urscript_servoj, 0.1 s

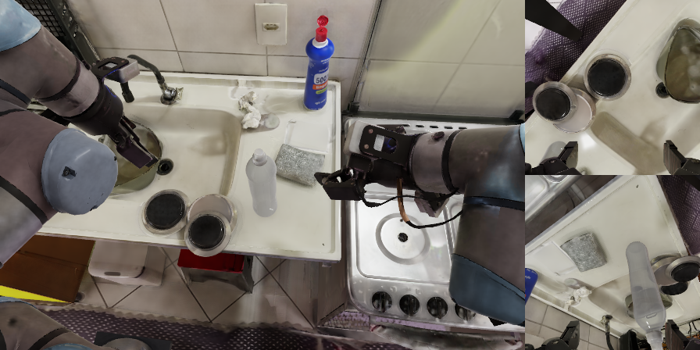R joints 80 -119 138 -130 -48 -57, 382 -63 343, 39 61 -69, -83 56 3, 87. L joints 71 -111 123 -113 -94 30, 399 291 325, 17 -14 -98, 75 66 3, 88. Camera 77 -1 835, 47 10 -88, 11 -99 -5
servoj([1.3935, -2.0768, 2.4062, -2.2685, -0.8411, -0.9932]) # right
rq_move(1) # right
servoj([1.2432, -1.9352, 2.1414, -1.9739, -1.6407, 0.5235]) # left
rq_move(0) # left

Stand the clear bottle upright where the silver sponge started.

servoj([1.5733, -1.8212, 2.4346, -2.5609, -0.7709, -1.0554]) # right
servoj([1.2077, -1.8239, 2.1539, -1.9999, -1.6506, 0.6935]) # left
